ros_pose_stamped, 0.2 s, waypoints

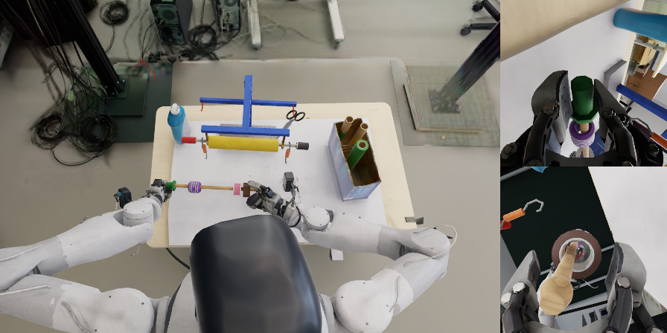R 395 -17 108, 56 81 -19, -35 1 -94, 73. L 419 273 110, 71 -6 -70, 70 -5 71, 22. Camera 8 -3 1213, 40 -1 -92, -2 -100 1
right_pose: {position: {x: 0.3951, y: -0.0170, z: 0.1084}, orientation: {x: -0.696, y: 0.336, z: -0.098, w: 0.627}}
right_gripper: {position: 0.0734}
left_pose: {position: {x: 0.4191, y: 0.2730, z: 0.1096}, orientation: {x: 0.675, y: 0.629, z: 0.258, w: 0.287}}
left_gripper: {position: 0.0219}

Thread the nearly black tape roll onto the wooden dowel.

right_pose: {position: {x: 0.3944, y: -0.0173, z: 0.1076}, orientation: {x: -0.695, y: 0.330, z: -0.096, w: 0.632}}
right_gripper: {position: 0.0735}
left_pose: {position: {x: 0.4193, y: 0.2739, z: 0.1089}, orientation: {x: 0.675, y: 0.629, z: 0.258, w: 0.286}}
left_gripper: {position: 0.0000}
